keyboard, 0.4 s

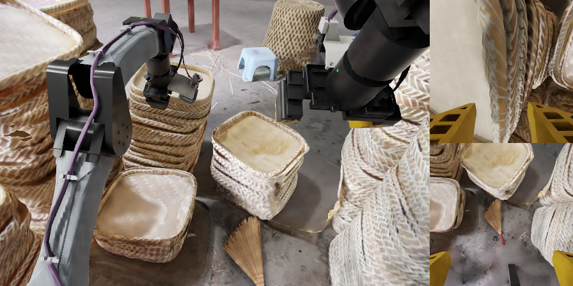R 172 235 323, 2 89 46, 100 0 -5, 93. L -132 410 641, -5 90 44, -17 42 -89, 46. Camera 786, 2 67 74, 100 -4 0

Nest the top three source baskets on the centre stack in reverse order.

L> s1 x14
